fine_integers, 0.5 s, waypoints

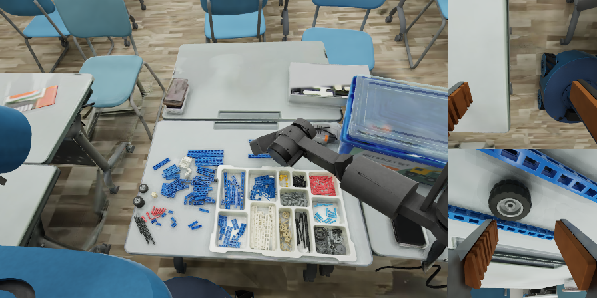R 562 -267 37, 44 24 -87, -43 90 3, 39. L 305 434 224, -2 -3 -100, 7 -100 2, 68. Camera 79 -212 749, 54 10 -84, 7 -100 -7
56163,-26742,3689,-5751,25659,1908,3867,30530,43408,22450,31146,1011,-307,6800

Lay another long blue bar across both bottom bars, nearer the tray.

54966,-17679,5577,-13668,22412,1172,2925,30526,43388,22446,31138,1013,-327,6800
